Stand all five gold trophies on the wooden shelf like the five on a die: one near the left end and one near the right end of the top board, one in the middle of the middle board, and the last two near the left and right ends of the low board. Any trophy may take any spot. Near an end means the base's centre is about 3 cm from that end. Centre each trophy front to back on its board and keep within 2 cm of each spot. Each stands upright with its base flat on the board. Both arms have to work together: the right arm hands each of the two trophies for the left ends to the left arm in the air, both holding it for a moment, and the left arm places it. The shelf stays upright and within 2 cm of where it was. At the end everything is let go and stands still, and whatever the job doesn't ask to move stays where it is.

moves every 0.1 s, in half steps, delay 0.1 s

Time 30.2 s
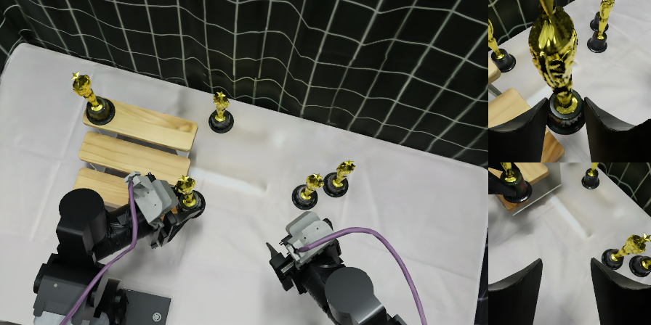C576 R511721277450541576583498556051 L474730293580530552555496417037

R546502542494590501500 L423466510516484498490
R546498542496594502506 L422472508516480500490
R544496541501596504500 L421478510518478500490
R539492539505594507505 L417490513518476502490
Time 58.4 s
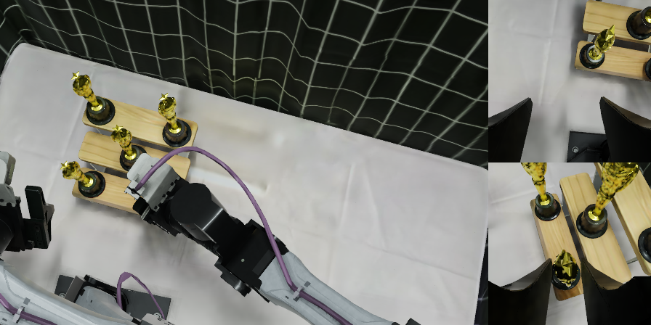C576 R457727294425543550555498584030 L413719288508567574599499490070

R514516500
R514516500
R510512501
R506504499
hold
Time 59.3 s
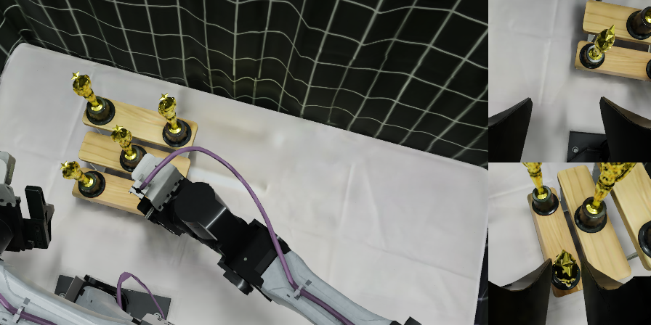C576 R458729294425544550555498584032 L413719288508567574599499490070

R502498500500502500531
R500492502
R498492502
R498492502
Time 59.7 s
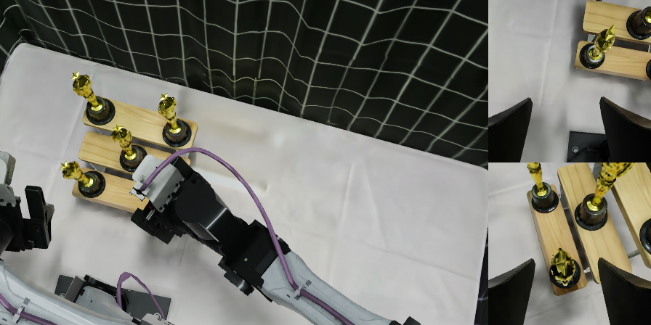C576 R459730294425544549554498584066 L413719288508567574599499490070

R498492502
R511482493
R524474483
R541460473
R554456465
R558454464
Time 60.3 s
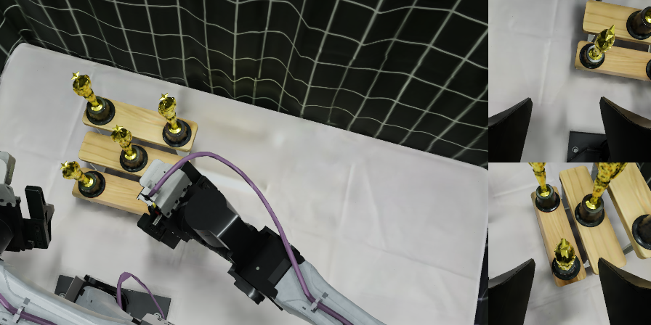C576 R462725292425543550554498584066 L413719288508567574599499490070

R556450466
R547458472
R535466475
R516480486
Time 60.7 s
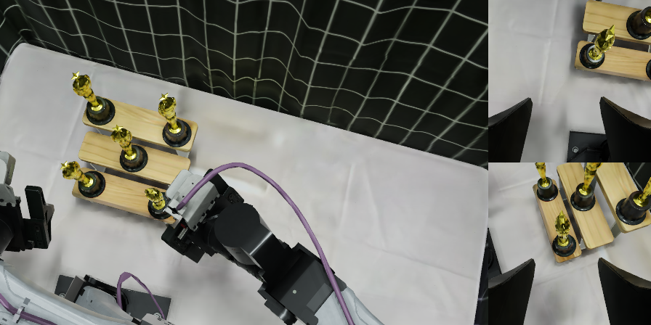C576 R473715285426543551556498583066 L413719288508567574599499490070

R503490496
R498496500
hold
R496498499
R496498499
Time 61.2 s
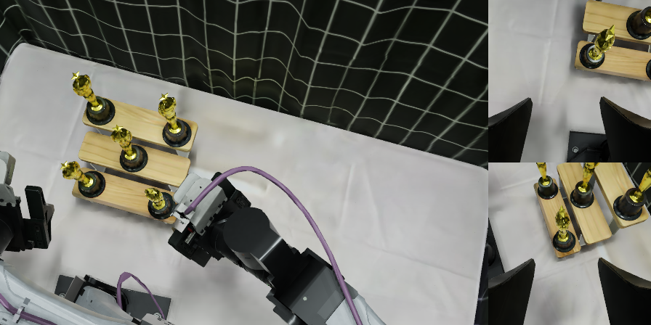C576 R475714284426543551556498583066 L413719288508567574599499490070

R496496501
R496494502
R496494502
R496496502
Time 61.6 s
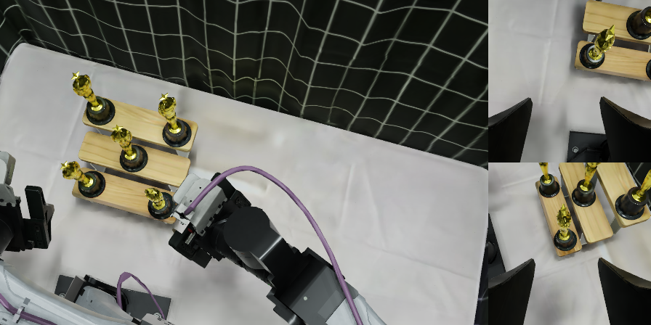C576 R475714284425544550555498583066 L413719288508567574599499490070

hold
hold
hold
hold
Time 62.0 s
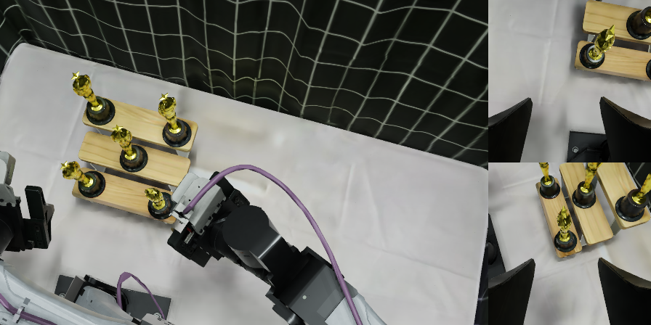C576 R474714284425544550555498583066 L413719288508567574599499490070

hold
hold
hold
hold
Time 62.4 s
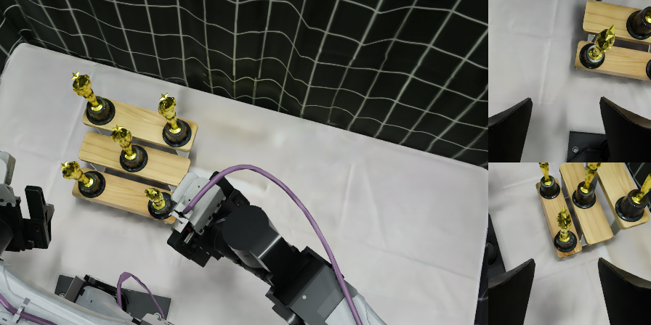C576 R474714284425544550555498583066 L413719288508567574599499490070

hold
hold
hold
hold
